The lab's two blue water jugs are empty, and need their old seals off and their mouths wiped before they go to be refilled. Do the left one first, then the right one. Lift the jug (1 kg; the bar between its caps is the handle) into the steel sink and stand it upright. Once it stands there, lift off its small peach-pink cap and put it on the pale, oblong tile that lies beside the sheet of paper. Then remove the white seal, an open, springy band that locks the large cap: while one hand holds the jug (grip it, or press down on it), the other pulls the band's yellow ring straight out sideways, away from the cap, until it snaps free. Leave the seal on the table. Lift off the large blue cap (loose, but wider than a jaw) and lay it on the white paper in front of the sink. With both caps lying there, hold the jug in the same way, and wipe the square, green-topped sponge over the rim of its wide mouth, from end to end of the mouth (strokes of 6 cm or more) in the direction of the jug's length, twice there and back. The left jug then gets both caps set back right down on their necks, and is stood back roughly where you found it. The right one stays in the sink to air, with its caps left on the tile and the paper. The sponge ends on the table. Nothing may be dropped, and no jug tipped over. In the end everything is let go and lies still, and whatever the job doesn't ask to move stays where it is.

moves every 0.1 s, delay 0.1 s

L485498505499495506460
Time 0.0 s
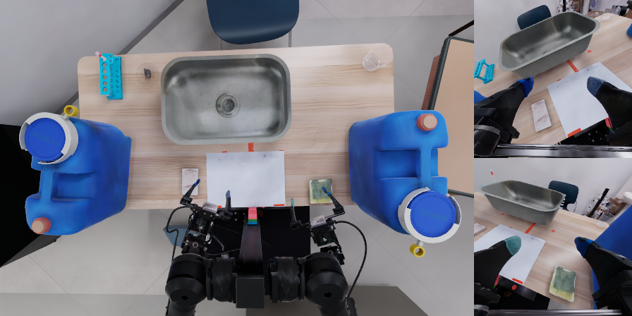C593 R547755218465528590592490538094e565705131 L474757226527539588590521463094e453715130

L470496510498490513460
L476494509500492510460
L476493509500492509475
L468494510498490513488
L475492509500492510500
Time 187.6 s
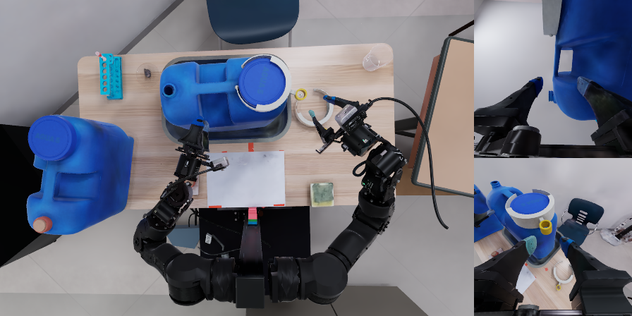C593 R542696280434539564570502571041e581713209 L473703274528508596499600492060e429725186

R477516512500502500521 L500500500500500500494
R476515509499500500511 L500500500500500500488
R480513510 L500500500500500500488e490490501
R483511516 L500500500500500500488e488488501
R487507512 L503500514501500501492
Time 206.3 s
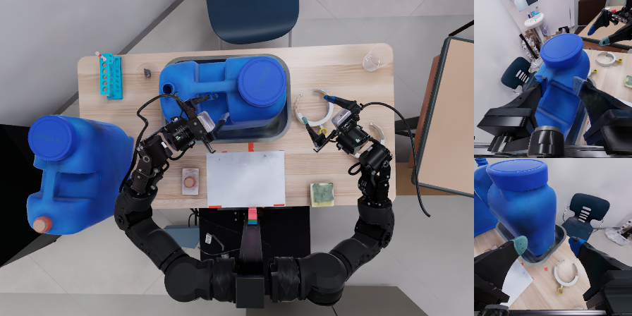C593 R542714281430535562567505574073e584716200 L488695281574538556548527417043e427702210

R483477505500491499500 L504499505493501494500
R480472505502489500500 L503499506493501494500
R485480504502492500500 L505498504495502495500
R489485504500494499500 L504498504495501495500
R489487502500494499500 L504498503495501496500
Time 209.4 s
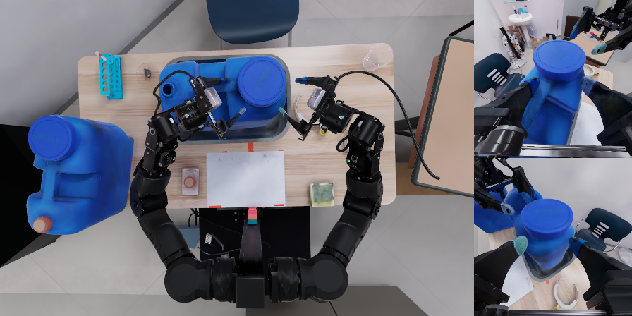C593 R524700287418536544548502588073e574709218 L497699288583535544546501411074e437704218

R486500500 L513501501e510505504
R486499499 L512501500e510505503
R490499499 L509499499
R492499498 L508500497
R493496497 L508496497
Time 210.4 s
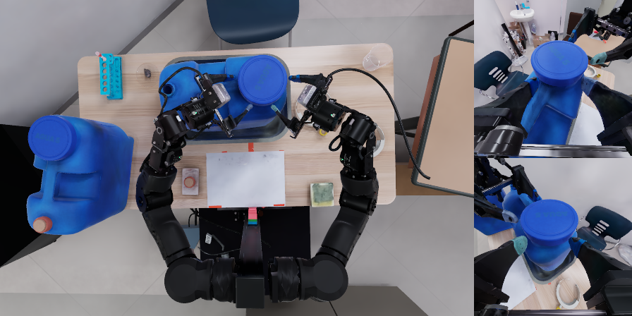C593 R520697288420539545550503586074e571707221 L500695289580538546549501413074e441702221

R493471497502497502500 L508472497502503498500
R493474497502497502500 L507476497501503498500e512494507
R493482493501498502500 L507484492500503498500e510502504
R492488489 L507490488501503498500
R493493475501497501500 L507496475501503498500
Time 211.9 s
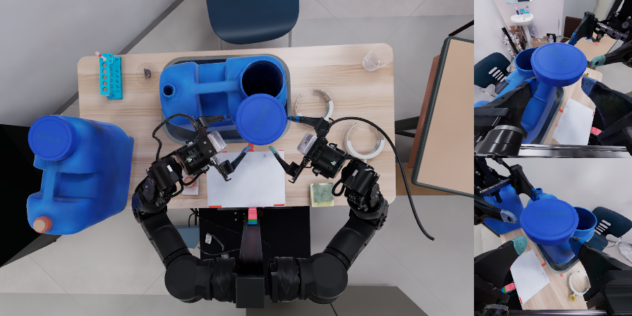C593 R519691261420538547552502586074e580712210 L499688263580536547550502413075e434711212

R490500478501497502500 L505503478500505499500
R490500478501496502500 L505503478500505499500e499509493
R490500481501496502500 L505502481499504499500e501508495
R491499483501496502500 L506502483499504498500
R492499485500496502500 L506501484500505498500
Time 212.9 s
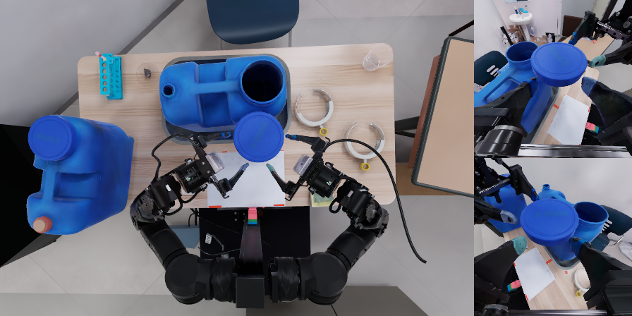C593 R518693252421538548552502585074e582715205 L498690253580536547550503413075e431715207

R492497492500496502500 L507500491500505498500
R492497492500496502500 L507499492500505498500
R492497492501496501500 L507500492500505499500
R492497492501496501500 L507499492500505499500
R492497493501496501500 L507499492500505499500
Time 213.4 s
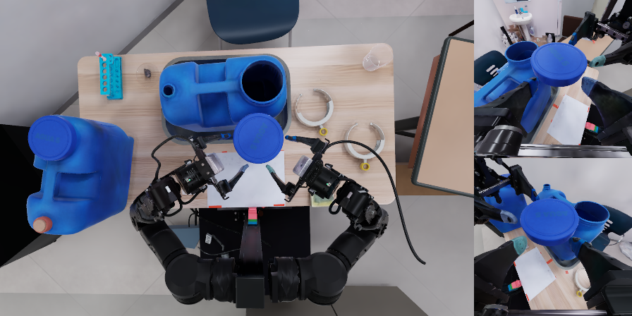C593 R518693251421538548553503585074e582716203 L498690253581536547550502413075e431716204

R492497493500496502500 L507500492499505499500
R492497493500496502500 L507500492499505499500
R492497493501496502500 L507501492499505499500
R492497493501496502500 L507501492499505499500
R492497493501496502500 L507500492499505499500
R493496493501496502500 L507500492500505499500
R493496493501496502500 L507501492500505499500
R492510487501496500500 L507514486499505498500
R492523482500496499500 L507527481499505496500
R492532478499496497500 L507536477498505496500
R492520482499496499500 L507524481499505496500
R492521484500495501500 L507524483499505497500e505518476
R492526485501495502500 L507529484500505497500e507520471
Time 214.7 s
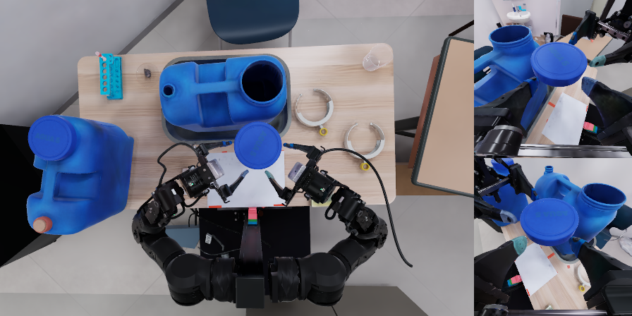C593 R518705247422540548553500585074e583721194 L497703249582533547549501413075e430723193

R493535483499496501500 L508536482498504497500
R492520486499496501500 L508522485499504497500
R492520485499496502500 L508521484499505498500
R492524483501496503500e491511468 L508526483500505498500
R493534480499496503500 L508534479499505497500
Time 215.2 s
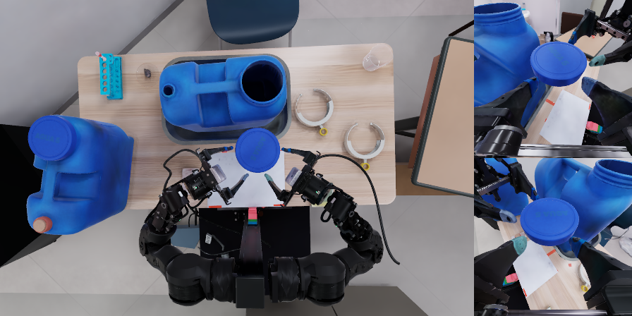C593 R518720243423543548552499585074e582725181 L498718245582534546549501413075e432729181

R492518484499496503500 L507520484499504496500
R491518484499496504500 L507520484498504497500e497498479
R492522483501496504500 L507525483500504497500e495495476
R492532478498496504500e500492469 L508536477498505498500
R491518484499496504500e510487484 L507523482498504498500
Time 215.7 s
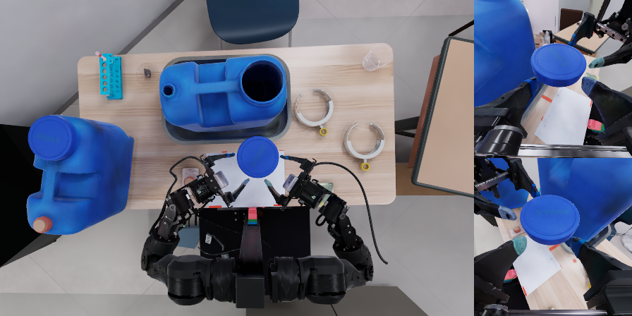C593 R519734238423542548552498585074e578727167 L498732240582533547549502413075e433730169

R492519484498496503500 L508522482498504497500e494493486
R492523483500496503500 L508526481499504497500e492491486
R491532478498496504500 L507537477497504498500
R491518484498496505500e509489494 L506524482497504498500
R491518486498496505500e515487501 L507523483497504498500e494494496
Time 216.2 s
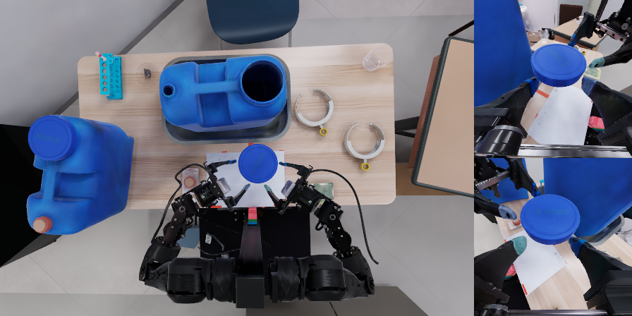C593 R519748233423543547552500585074e578724159 L498746235582534546549500413075e433728161

R492523485500496503500 L508527483499504498500e492493499
R491532482499496503500 L508535480498504498500
R491519486498497504500e505496502 L507523483497504497500
R492519488498497504500e507496506 L507523485497503497500
R492524488500496504500 L508528486499503497500e497500507
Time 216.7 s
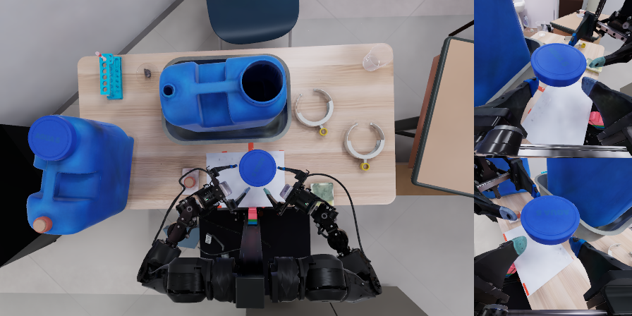C593 R519761229423543547551499586074e581722159 L499758231582533546548502413075e432727160

R492533487499496503500 L508535485498503497500e498502510
R491519490499497504500 L507522487498504498500
R492518491499497504500 L507522488498503498500
R492523492501498503500e498507509 L508527488499502497500
R492532489500498503500e495509510 L508536485498502498500
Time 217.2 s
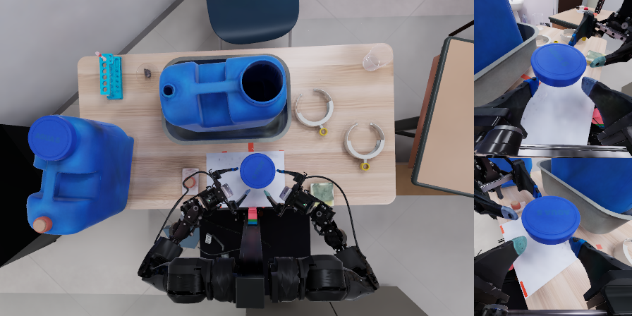C593 R520774226422543546550500586074e579724160 L499771228582533546549500413075e433728162

R492518491500497503500 L508522487498503498500e504505508
R493518492500497503500 L508522488499503498500e504505509
R491522491501497503500 L507526487500503498500
R492529488500498502500 L507532484498502499500
R492516492500498503500 L507520487498502498500
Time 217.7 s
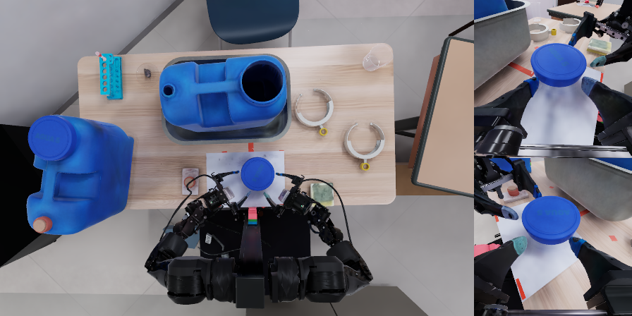C593 R520790221422543545549499587074e576728164 L499787224582533546549500413075e437732166

R492512497501498503500 L507516492500502498500
R492512499503498503500 L507515495502502498500
R493514499502498502500 L508516494501502498500
R493511498501498502500 L507513494500503498500
R492507499502498502500 L507510495500503499500
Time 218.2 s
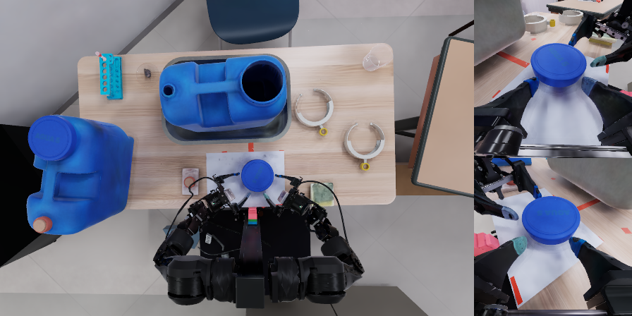C593 R520798220421542545549498587074e572731166 L499795222582532547549502413075e442735169

R492504499502498502500 L507507495
R492502500501498502500 L507506495
R492502501501498503500 L507505496
R492503501501499503500 L507506496
R493504500 L507506495
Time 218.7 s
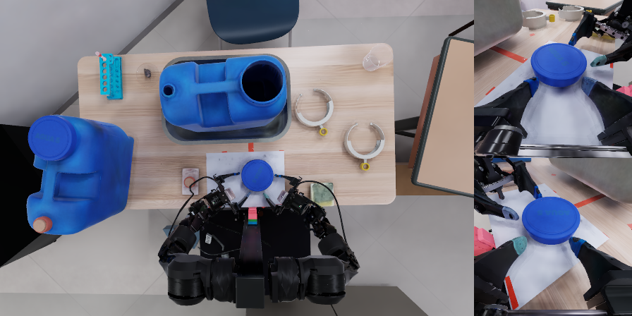C593 R520801220421541546549498587074e570733168 L499799222582532547549502413075e445736171

R493502499 L507505495
R493500499 L507502495
R492498500 L507501495
R492498499 L507501495
R493499499 L507501495
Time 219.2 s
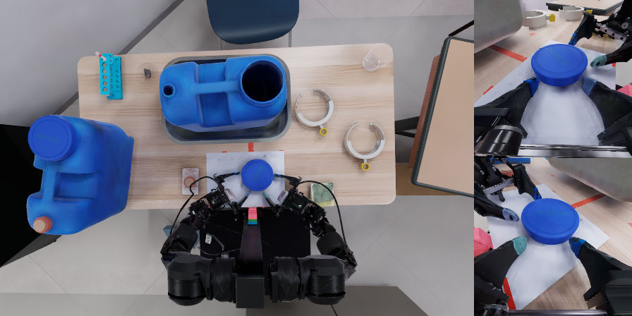C593 R520802220421540546550498587074e569733169 L499800223583531547549502413075e445737172

R493499499 L507501495
R493499499 L507501495
R493499499 L507501495
R493499499 L507501495
R493499499 L507501495
R493499499 L507501495
R493499499 L507501495
R493499499 L507501495
R493499499 L507501495
R505496498500498501520 L495498494499502499463
R517493497500498501520 L483495493499502499463
R526480493501501501511 L477478496502501501474
R531470490501505500500 L472466499505499505493
R528476487501511501500 L481460508509498506500
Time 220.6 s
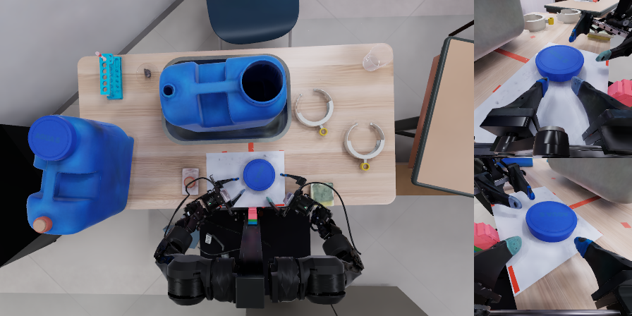C593 R527796217421539546550499587093e573730166 L493793221583531546547505412039e440734169

R525486488502515501500 L490464515512498508500
R518493490501512501500 L494473515510498507500
R520495490501512501500 L494474515510498507500
R524494491502514501500 L492473518511498509500
R523497489500513501500 L493472518510498507500
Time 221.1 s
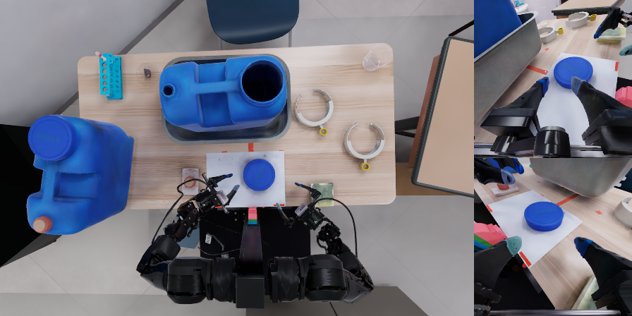C593 R537792211432537563568500573093e577724156 L491778229577533555548527416039e431727164

R522497488500513501500 L494472518510498508500
R524497489501514500500 L494471519510498509500
R523499487500513500500 L494471518510498508500
R524498487500513500500 L494471518511498508500
R525498487500514500500 L494470518511498509500
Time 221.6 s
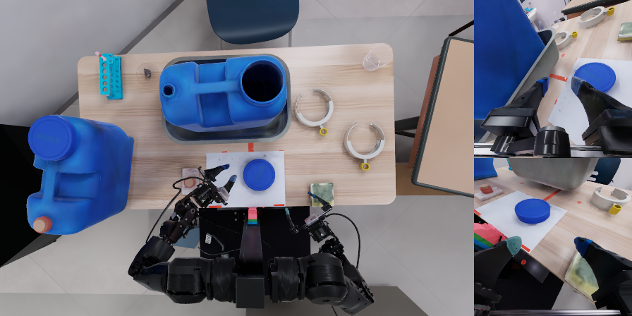C593 R546791206446535577582501557093e576720149 L489765238570534563546547424039e426723164

R524499486499514500500 L494470518510498508500
R523499486499514499500 L495468518510498508500
R524499486499514499500 L494467518511497509500e497497502
R523499486500513499500 L495467517511497509500e498498502
R523501487500514499500 L495468516511497508500
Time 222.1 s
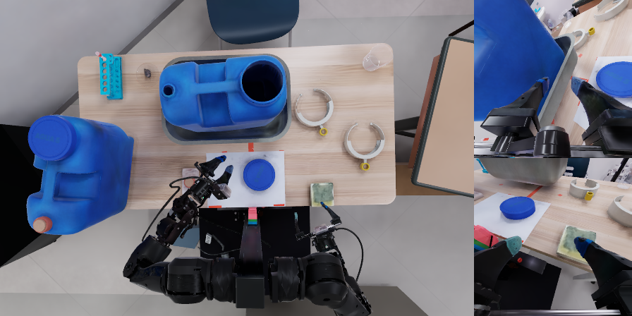C593 R556790199465536586593503537093e573718144 L486750247561533573541565436039e424721165

R524502486499515499500 L495467516511498509500
R523502487498513499500 L494468516510497509500
R523505486498513499500 L494468515510497509500
R523508486499514500500 L494467514511497509500
R520508488499513500500 L493469514510497509500
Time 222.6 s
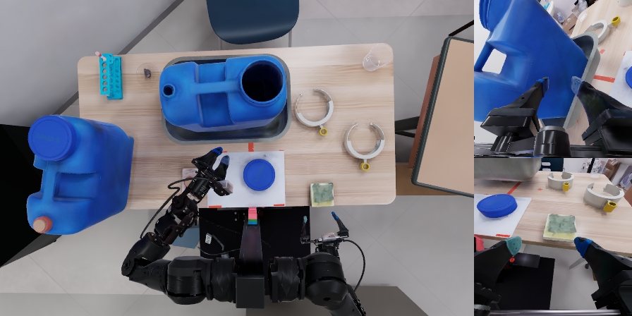C593 R566793191486540591599503514093e569717141 L483735254552528581533580450039e423720169

R513504496500507499500 L493469514510497509500
R507499502501503499500 L492466515511497510500
R505498503 L493470513510497509500
R504498503 L492470514510496509500
R503498503 L491469515511495510500
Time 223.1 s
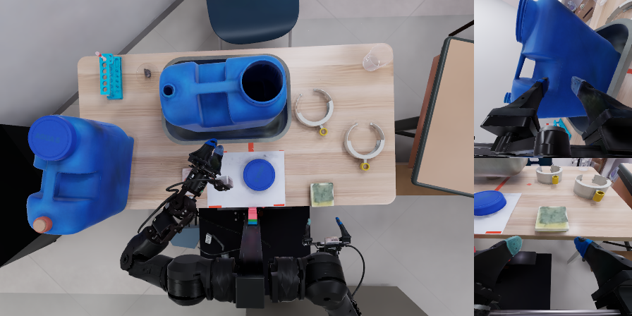C593 R568794190491541591600503508093e567718141 L480721261543523588522591465039e423720175

R503498503 L493473513510497508500
R503498502 L493477515509497509500
R502499502 L491479517509496509500
R501499502 L491480517508495508500
L494490510504497505500
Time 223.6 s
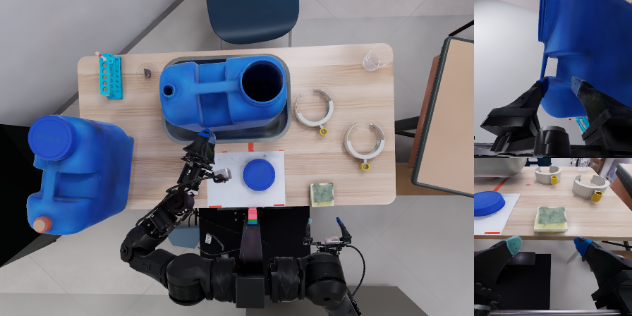C593 R569794190492540591600503507093e567718141 L476708268533514593509598482039e423720182

L496494510503498504500
L495496512503498504500
L495495512503498504500
L495497510503498504500
L496498509502499503500
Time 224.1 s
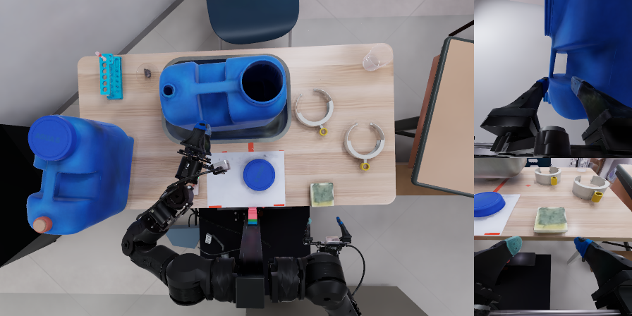C593 R569794190492540591600503507093e567718141 L474705273529510595502599489039e424720186

L497499508502499502500
L496497507502498502500
L497498507501499503500
L497498507502499502500e497494505
L497500504
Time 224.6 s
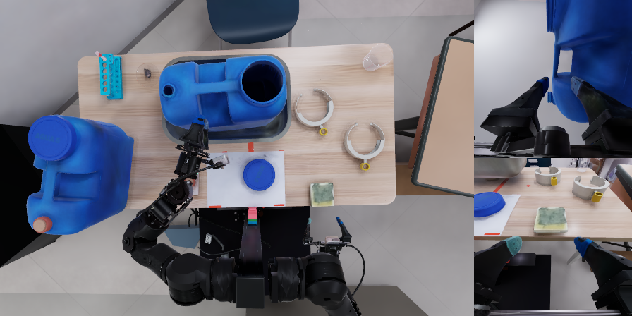C593 R569794190492540591600503507093e567718141 L473703276527508596500600492039e424720188

L497501501
L496501501
L497501501
L497501501
L497501501
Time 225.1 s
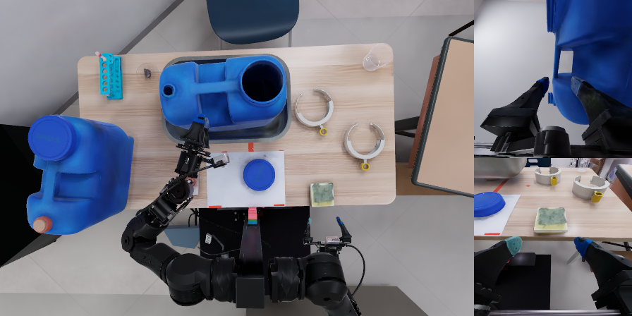C593 R569794190492540591600503507093e567718141 L473704276527507596499600493039e424719188

L498501501
hold
hold
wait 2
R501505514 L506501511500499500500
R502509526 L511501521
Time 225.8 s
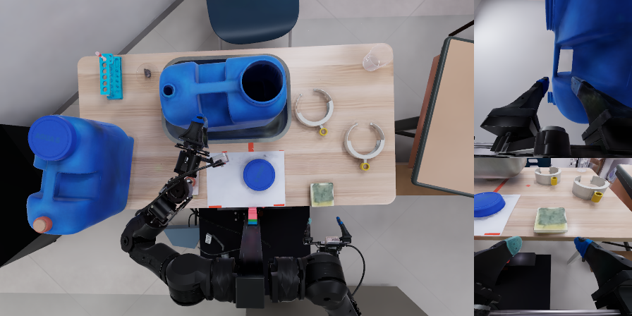C593 R569795192492540591600503507093e567719142 L472704278526508596498600493039e425719190

R502506523 L510500517500499500500
R501506517 L506500515
R500508515 L506501516
R500508517 L507502516
R500507513 L506501513
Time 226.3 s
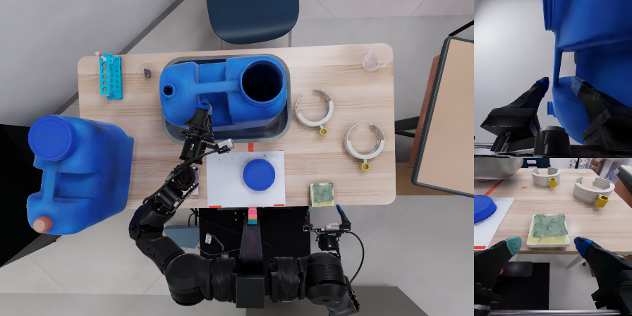C593 R569797203493538592600503506093e567723146 L475704287525508597498600493039e429720197

R500505506 L504500508
R499505505 L503500507
R498505504 L504501507e501496507
R499505506 L505501507e502496508
R498505505 L504500507
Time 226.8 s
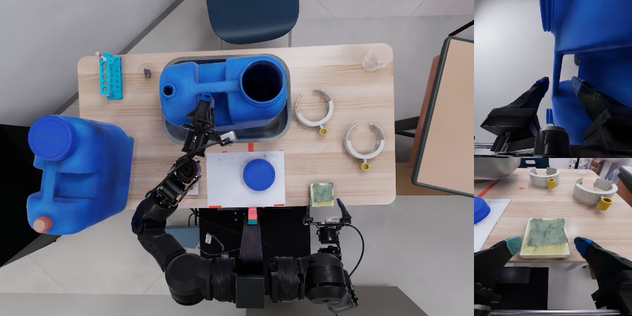C593 R570799207494538592600502506093e567725148 L477705291525508596498600492039e431720200

R498505504 L502500508
R498505504 L504500507
R498504501 L503500504
R498503499 L501499502
R498503497
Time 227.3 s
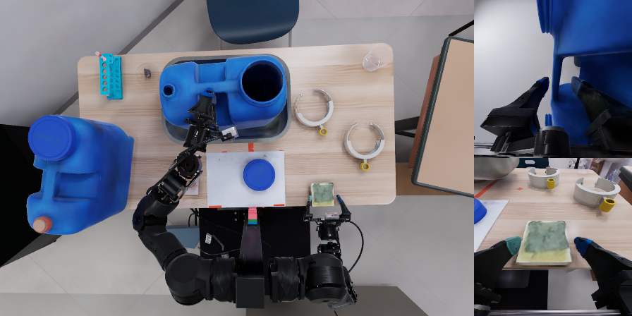C593 R570800210494538592600502506093e567727150 L477705293525508596498600492039e432719202

R498503497
R498502497
R498502498
R498502498
R499502498
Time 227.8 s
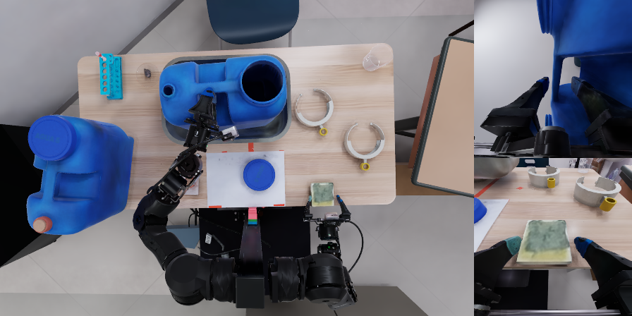C593 R569800209494539592600502506093e567727150 L478705293525508596498600492039e432719203

hold
hold
hold
hold
R500499501500500500460 L500500500500500500462
R500500500500500500460 L500500500500500500462
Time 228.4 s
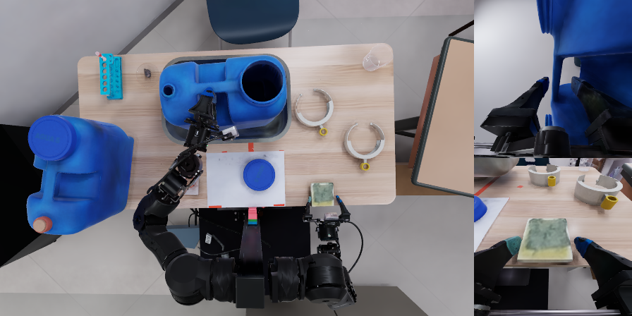C593 R569801209493539592600503506080e567727150 L478705293525508596498600492025e432719203

R501500500500500500460 L500500500500500500475
R501499500500500499460 L500498500500500499484
R500500500500500500460 L500498500500500500484
R500500500500500500460 L500498500500500500484
R500485500 L500501500
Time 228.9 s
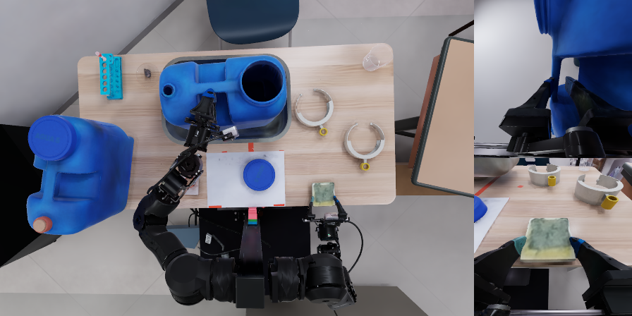C593 R569801209493539592600503506071e567725149 L478706293525509596498600491017e432719203

R500469501 L500504500
R500472500 L500504500
R498474509501498500490 L500506500
R496472516 L500508500
R497467520502498500490 L500508500
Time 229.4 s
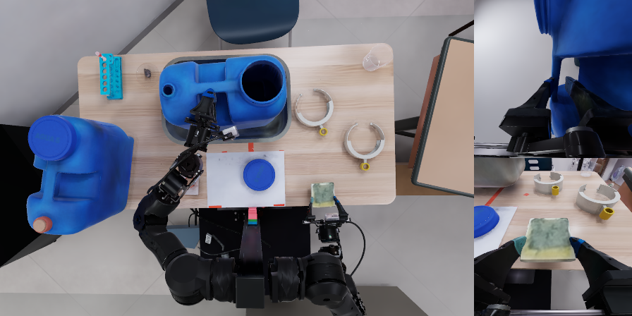C593 R567789212491540591600504509071e571718144 L478706293525507597498600493017e432720202

R494470522502497500490 L500509500
R492473525501497500490 L500510500
R492472528502497500490 L500512500
R495480518 L500512500
R495481518501498500490 L500511499
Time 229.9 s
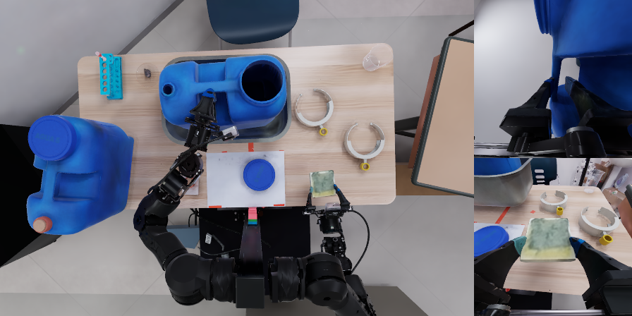C593 R563776223486538591599503514071e576714143 L478706293525505597498600495016e432720202

R494480521500498500490 L500511499497500500490
R492471529502497500490 L500510500
R495480520 L500510500497500500490
R494478521503498500490 L500511500497500501490
R493477523501498500490 L500510500497500501490
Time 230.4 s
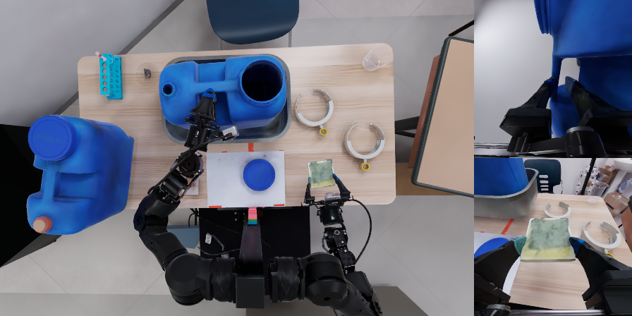C593 R560769231483540590598504517071e579713146 L478706293525504597499600496016e432720202

R492469530503497500490 L500510500497500501490
R495477521503498500490 L500509500497500501490
R495478519502498500490 L500509499497500501490
R493476521500498500490 L500509499497500501490
R491466528503497500490 L500509499497500501490
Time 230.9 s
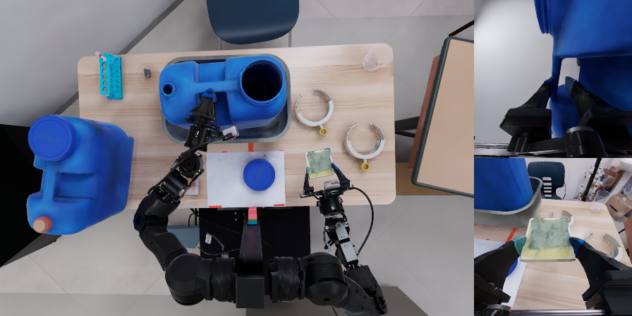C593 R557758242479540589598504521071e582714150 L478706293525504597499600496016e432720202

R494476520503498500490 L500509500497500501490
R495476518503498500490 L500509499497500501490
R494474520501498500490 L500509499497500501490
R492465525503497500490 L500509500497500501490
R494475517503498500490 L500509500497500501490
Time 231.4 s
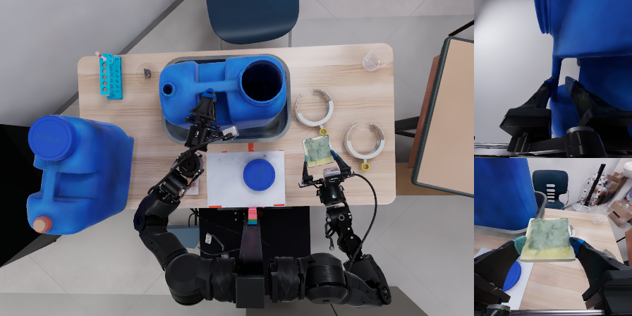C593 R553747252475539589597504525071e585716158 L478706293525504597499600496016e432720202

R494475516502498500490 L500509499497500501490
R493472518501498500490 L500509499497500501490
R491463522503497500490 L500509500497500501490
R494474514502498500490 L500509500497500501490
R494475513502497500490 L500509499497500501490
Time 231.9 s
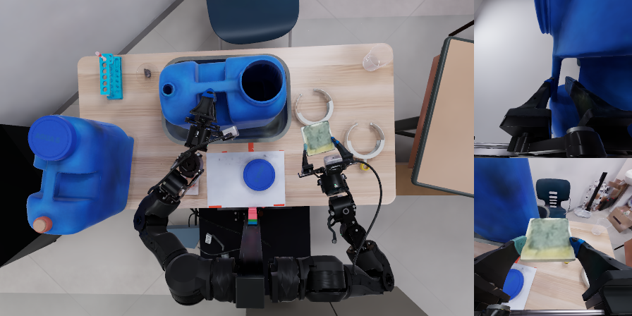C593 R550734260473537589596503528071e587718168 L478706293525504597499600496016e432720202

R493472514501497501490 L500508499497500501490
R492462519503497500490 L500509500497500501490
R494473512503498500490 L500509500497500501490
R494473511502498500490 L500509499497500501490
R493471512500497501490 L500509499497500501490
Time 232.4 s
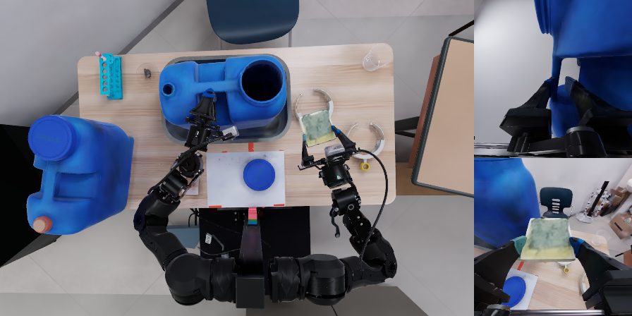C593 R547723266469538587595504532071e589718178 L478706293525504597499600496016e432720202

R493460517503497501490 L500509500497500501490
R497474512 L500508500497500501490
R495476510502498500490 L500509500497500501490
R493472511500498501490 L500509499497500501490
R492462515502497501490 L500509499497500501490
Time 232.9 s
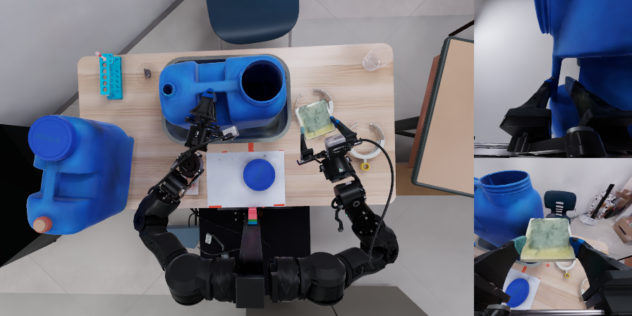C593 R544710271465537586593504536071e589716189 L478706293525504597499600496016e432720202

R495473511 L500509500497500501490
R493476511501498501490 L500509500497500501490
R488474512499497502490 L500509499497500501490
R486465515501497502490 L500509499497500501490
R491475511 L500509500497500501490
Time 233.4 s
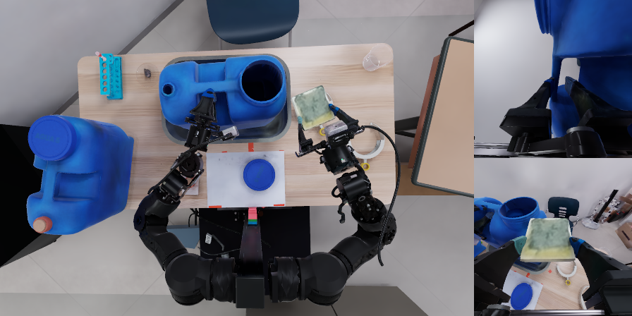C593 R539696276460536585591505540071e585713203 L478706293525504597499600496016e432720202

R487481513501498501490 L500509500497500501490
R480482517499497502490 L500509499497500501490
R475478520499495502490 L500509499497500501490
R486485513 L500509500497500501490
R487497513499498501490 L500509500497500501490
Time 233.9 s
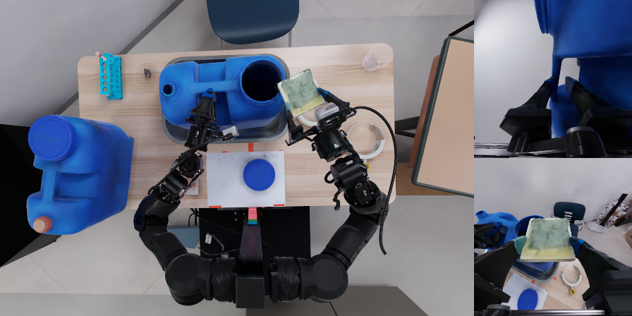C593 R530686284454535582588509546071e577708216 L478706293525504597499600496016e432720202

R483505515498498500490 L500509499497500501490
R479506514498497501490 L500509499497500501490
R488502509 L500509500497500501490
R497506504 L500509500497500501490
R500509501 L500509499497500501490
